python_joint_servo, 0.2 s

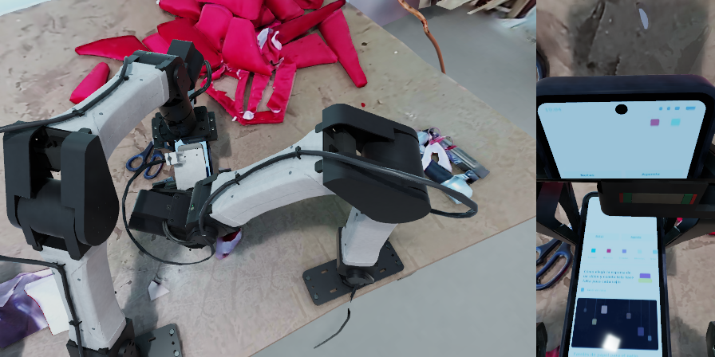R joints 65 93 51 -22 56 59, 266 9 115, 85 -13 -51, -14 -99 1, 98. L joints -34 117 99 -62 -4 -23, 366 -2 101, 18 -4 -98, -18 -98 1, 81. Camera -123 0 709, 48 -18 -86, -36 -93 0
right.servo_j([1.128, 1.622, 0.882, -0.377, 0.969, 1.026])
right.gripper.move(0.098)
left.servo_j([-0.596, 2.042, 1.722, -1.076, -0.073, -0.403])
left.gripper.move(0.081)

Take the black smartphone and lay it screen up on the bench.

right.servo_j([1.033, 1.275, 0.691, -0.525, 0.809, 0.910])
right.gripper.move(0.089)
left.servo_j([-0.505, 2.020, 1.692, -1.088, -0.047, -0.295])
left.gripper.move(0.039)
